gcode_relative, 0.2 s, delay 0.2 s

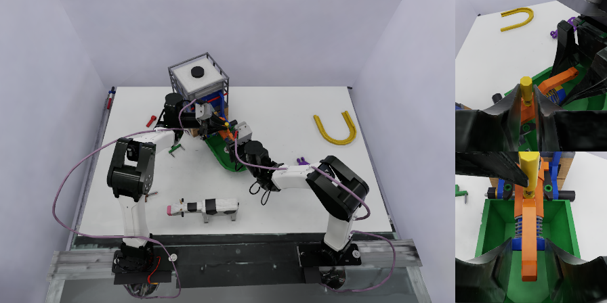R 390 7 106, 85 45 -26, 48 -88 4, 38. L 428 37 178, 3 -100 -6, -98 -2 -19, 13. Camera -169 60 981, 52 -3 -86, -3 -100 2

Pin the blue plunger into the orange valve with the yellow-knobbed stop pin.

T1 G91 G1 X0.0 Y0.0 Z0.0 A0.0 B0.0 C0.0 S0.0
T2 G91 G1 X0.5 Y0.6 Z-5.5 A0.2 B0.2 C0.1 S0.0
